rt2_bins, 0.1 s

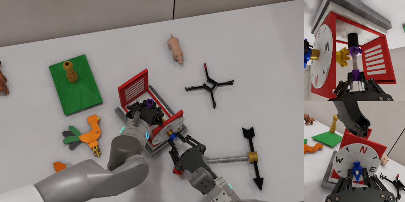R 478 -68 93, 88 47 -2, 44 -81 40, 21. L 563 -13 135, 67 -29 -68, 39 92 0, 16. Camera 183 39 1065, 39 -6 -92, -15 -99 0

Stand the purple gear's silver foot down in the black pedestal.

0 128 128 128 128 128 128 242 128 128 127 128 128 128 255
